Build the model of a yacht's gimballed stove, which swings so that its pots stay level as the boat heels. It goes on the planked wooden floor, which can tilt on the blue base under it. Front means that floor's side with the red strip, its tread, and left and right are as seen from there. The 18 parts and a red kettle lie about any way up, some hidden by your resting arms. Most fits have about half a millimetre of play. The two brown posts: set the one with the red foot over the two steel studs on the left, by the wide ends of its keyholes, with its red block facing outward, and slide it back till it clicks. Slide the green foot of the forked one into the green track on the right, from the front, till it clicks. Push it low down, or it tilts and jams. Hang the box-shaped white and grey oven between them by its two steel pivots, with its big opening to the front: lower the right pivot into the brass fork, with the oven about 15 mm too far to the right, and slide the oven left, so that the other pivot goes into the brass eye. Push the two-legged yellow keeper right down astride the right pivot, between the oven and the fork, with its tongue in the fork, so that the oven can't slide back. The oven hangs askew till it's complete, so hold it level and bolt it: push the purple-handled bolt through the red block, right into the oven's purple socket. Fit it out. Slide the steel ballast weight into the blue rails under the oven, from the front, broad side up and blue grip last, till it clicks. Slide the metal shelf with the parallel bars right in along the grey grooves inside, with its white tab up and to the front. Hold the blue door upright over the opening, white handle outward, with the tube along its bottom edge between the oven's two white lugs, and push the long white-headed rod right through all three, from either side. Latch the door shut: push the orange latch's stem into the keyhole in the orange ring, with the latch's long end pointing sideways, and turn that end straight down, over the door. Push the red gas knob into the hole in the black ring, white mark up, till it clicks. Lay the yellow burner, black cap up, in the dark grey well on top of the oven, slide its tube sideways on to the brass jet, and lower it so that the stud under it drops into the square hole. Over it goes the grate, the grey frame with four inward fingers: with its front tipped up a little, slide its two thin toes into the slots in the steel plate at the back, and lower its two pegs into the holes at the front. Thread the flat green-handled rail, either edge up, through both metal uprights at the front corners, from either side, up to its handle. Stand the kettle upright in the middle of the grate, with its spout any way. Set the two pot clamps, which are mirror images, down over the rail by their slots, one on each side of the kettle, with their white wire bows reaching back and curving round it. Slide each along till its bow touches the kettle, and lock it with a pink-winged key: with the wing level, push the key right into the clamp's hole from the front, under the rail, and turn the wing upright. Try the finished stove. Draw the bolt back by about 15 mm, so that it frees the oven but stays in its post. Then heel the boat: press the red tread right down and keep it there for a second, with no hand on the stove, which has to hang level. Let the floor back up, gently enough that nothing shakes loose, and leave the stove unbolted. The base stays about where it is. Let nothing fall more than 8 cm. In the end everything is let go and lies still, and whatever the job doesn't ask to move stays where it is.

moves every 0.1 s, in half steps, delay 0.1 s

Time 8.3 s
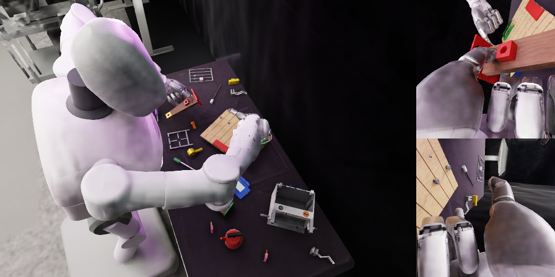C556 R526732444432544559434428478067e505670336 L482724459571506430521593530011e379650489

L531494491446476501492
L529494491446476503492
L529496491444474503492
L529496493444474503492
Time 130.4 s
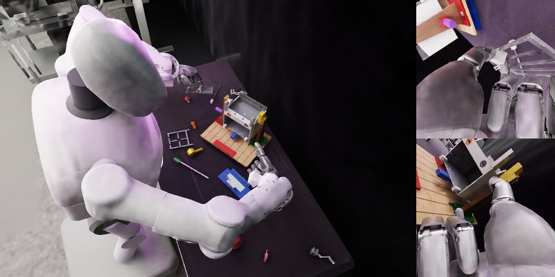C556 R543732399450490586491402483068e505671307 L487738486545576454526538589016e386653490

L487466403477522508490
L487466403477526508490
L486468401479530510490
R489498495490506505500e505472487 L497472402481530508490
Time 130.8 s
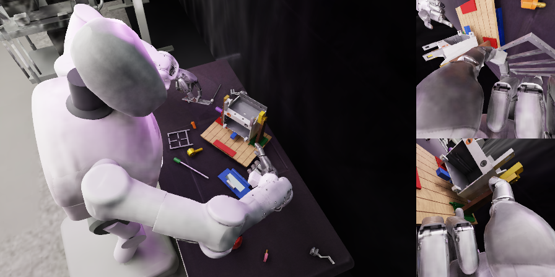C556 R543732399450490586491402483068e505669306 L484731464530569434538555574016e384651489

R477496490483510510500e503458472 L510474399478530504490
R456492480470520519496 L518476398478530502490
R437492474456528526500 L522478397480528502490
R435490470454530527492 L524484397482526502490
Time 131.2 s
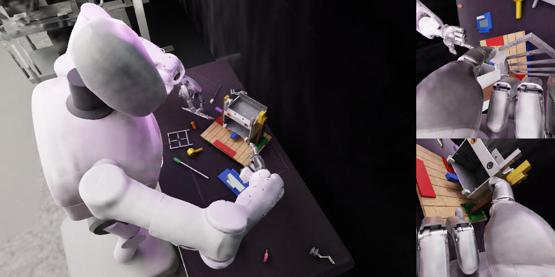C556 R536731397460501592501400502067e505661299 L486726443512558419550567555016e392651490

R437490472454530527493 L526488395484526502490e584496496
R439490474458528524478e492442481 L526494395484524502490e589498489
R443490475462524522481e495442494 L528496395484522502490
R441490474458526524487 L528512397486520503490
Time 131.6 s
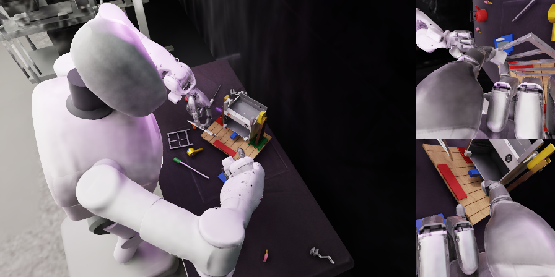C556 R522730391478526594524408531043e502649290 L491724421496548412558573537016e409651488

R435492474454528527500 L531524401490520505490
R433490474454528527500 L533540408498520496490
R431490472454530527500e505458528 L538552414503520488490
R448508499466522519500e515472551 L530544439505516487490
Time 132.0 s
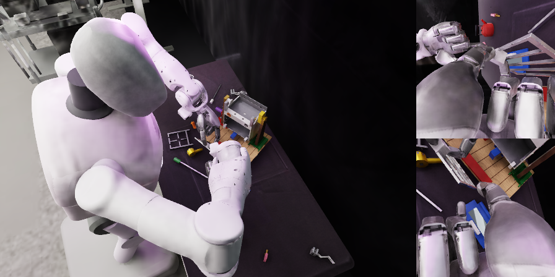C556 R508728386490553584550429551034e502643292 L498730401483544412563574525016e427657482

R466528525479512510500 L520530460507510489490
R480520520490504505500 L510516483503504494490
R494506505e504490518 L501504494
Re501490508
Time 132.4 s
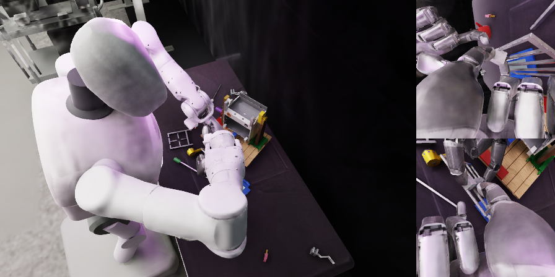C556 R502731388492563577559440555034e505640301 L502736394481548414569569523016e435661477

hold
hold
hold
R498504504
R497508510498502500500
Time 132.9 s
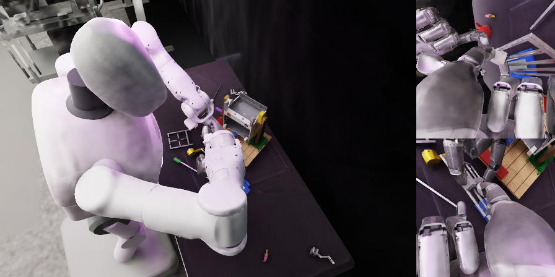C556 R502731388492563577559440555034e505638302 L502736394481548414569569523016e435661477

R497508512e503480532
R499508510e502470538
R501504508
R499506506
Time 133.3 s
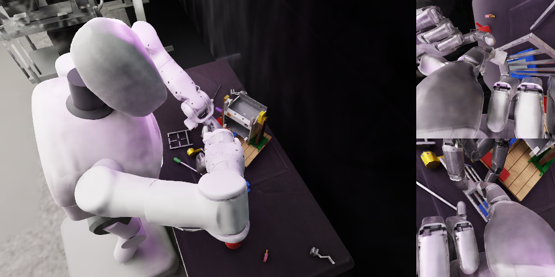C556 R501733391493564577559441555034e506635308 L502736394481548414569569523016e435661477

R499506506e499478530
R499506508e498468538
R501504508
R501504506
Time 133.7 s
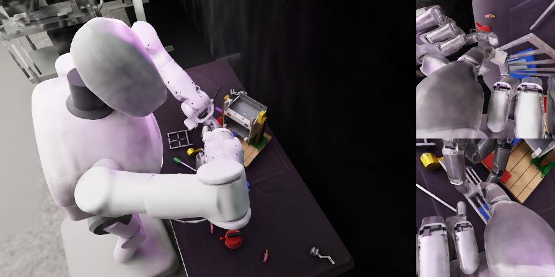C556 R501734392492564577559441555034e505632313 L502736394481548414569569523016e435661477

R501504506e495478531
R499504506e494472539
R500502504
R500504502498500502492
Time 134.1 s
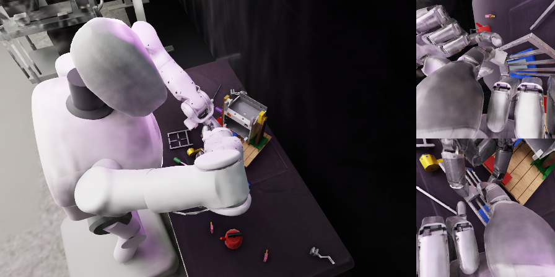C556 R501735393493564577559441555034e505629318 L502736394481548414569569523016e435661477

R500504504500500502492
R498506504e495484529
R499506506e493480533
R501504506
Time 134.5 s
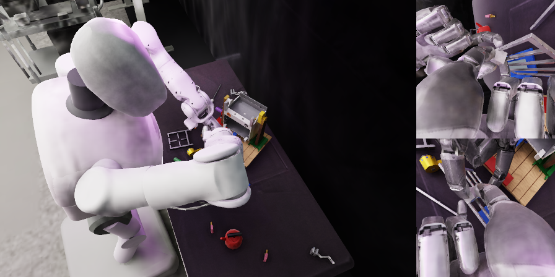C556 R501736394492564577560441555025e504628321 L502736394481548414569569523016e435661477

R501504506
R500502504
hold
Re495492511
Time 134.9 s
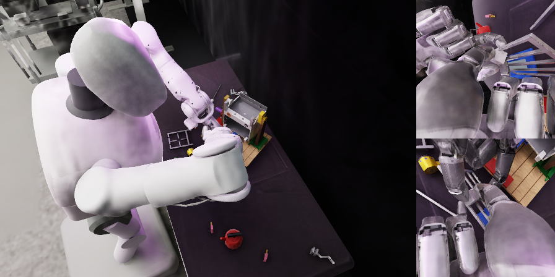C556 R501737395492564577559441555025e504627323 L502736394481548414569569523016e435661477

Re495492511
hold
hold
R500500498498500500482
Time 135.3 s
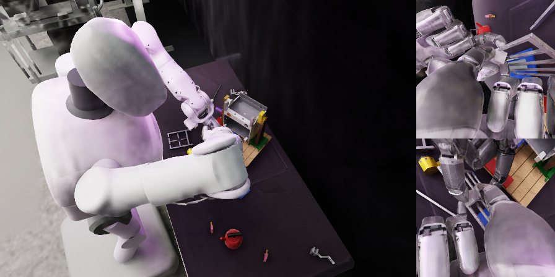C556 R501736395492564577559441555025e504626324 L502736394481548414569569523016e435661477

R500500500498500500482
R500500500500500500494
R500500500500500500494
R500500500500500500495
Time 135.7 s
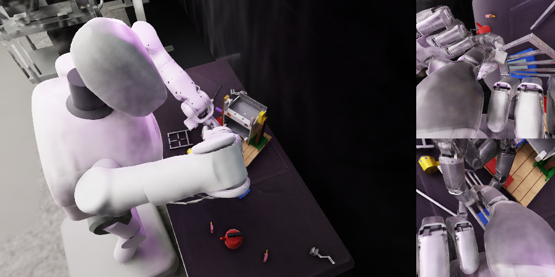C556 R501737395492564576560442555015e504626325 L502735394481548414569569523016e435661477

hold
hold
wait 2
L500500502500500500521
L502498504500500500521
